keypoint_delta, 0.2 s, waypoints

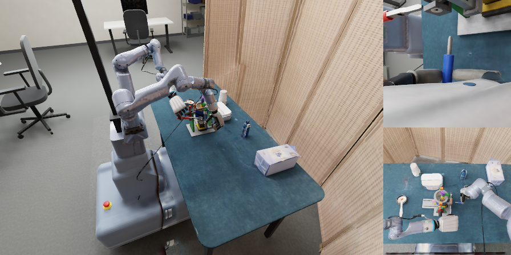R 91 747 878, -73 68 7, 68 70 24, 12, tips -6 111 103, -24 127 132, -28 82 82, -48 88 81, -64 89 70. L -73 697 915, 27 96 6, 27 -2 -96, 13, tips -17 110 100, -2 124 133, 8 89 66, 27 85 67, 45 85 61. Camera 873, -1 65 76, 100 1 0

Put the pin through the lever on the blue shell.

R500500500508509503492492497t500500501i500501500 L502501501495500512502500487t500500501i500499500r500500500
